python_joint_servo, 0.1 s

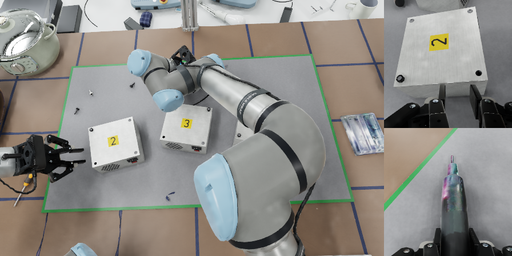R joints 118 -33 61 -121 -130 87, 732 -25 20, 31 -54 -78, -86 -50 0, 35. L joints -46 -87 -139 -60 49 130, 419 347 104, 29 -62 -73, -96 -23 -18, 32. Camera 180 -21 815, 41 3 -91, -3 -100 -4
right.servo_j([2.059, -0.573, 1.068, -2.113, -2.268, 1.512])
right.gripper.move(0.035)
left.servo_j([-0.809, -1.525, -2.435, -1.040, 0.862, 2.277])
left.gripper.move(0.032)

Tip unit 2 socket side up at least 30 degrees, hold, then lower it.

right.servo_j([2.063, -0.640, 1.089, -2.085, -2.248, 1.438])
right.gripper.move(0.054)
left.servo_j([-0.809, -1.525, -2.435, -1.040, 0.862, 2.276])
